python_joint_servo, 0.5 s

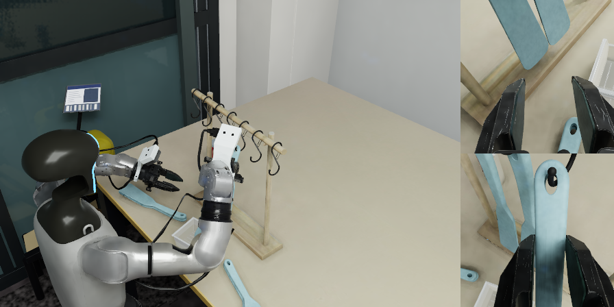R joints -75 -43 13 6 101 74 -35, 388 -57 282, 75 50 -43, 52 -85 -8, 20. L joints -32 76 -40 -6 -61 3 -27, 340 126 134, 62 -72 -31, -78 -61 -14, 32. Camera -218 -757 957, 54 62 -57, 76 -65 0
right.servo_j([-1.306, -0.755, 0.235, 0.104, 1.758, 1.290, -0.616])
right.gripper.move(0.020)
left.servo_j([-0.560, 1.319, -0.702, -0.099, -1.072, 0.058, -0.473])
left.gripper.move(0.032)

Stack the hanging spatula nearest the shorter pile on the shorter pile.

right.servo_j([-1.480, -0.778, 0.273, 0.443, 1.714, 1.444, -0.361])
right.gripper.move(0.000)
left.servo_j([-0.398, 1.148, -0.549, -0.263, -1.024, -0.123, -0.082])
left.gripper.move(0.033)
